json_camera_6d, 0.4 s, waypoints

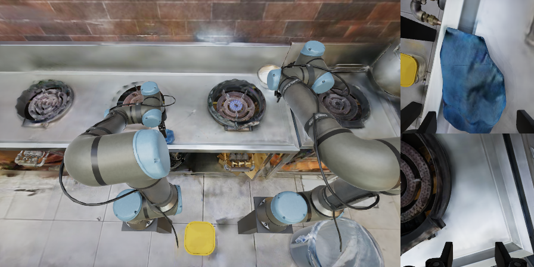R 417 -162 1035, 0 48 87, 95 27 -16, 49. L -199 -13 1125, 3 57 82, -24 -79 56, 87. Camera 1051, 0 -49 -87
{"right": {"position": [0.417, -0.162, 1.035], "rotation": [0.315, -0.831, 0.459, 0.949, 0.274, -0.156], "gripper": 0.049}, "left": {"position": [-0.199, -0.013, 1.125], "rotation": [-0.969, 0.217, -0.117, -0.244, -0.792, 0.560], "gripper": 0.087}}

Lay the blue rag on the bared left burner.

{"right": {"position": [0.417, -0.162, 1.035], "rotation": [0.315, -0.831, 0.459, 0.949, 0.274, -0.156], "gripper": 0.049}, "left": {"position": [-0.198, 0.007, 1.153], "rotation": [-0.968, 0.220, -0.123, -0.251, -0.785, 0.566], "gripper": 0.088}}
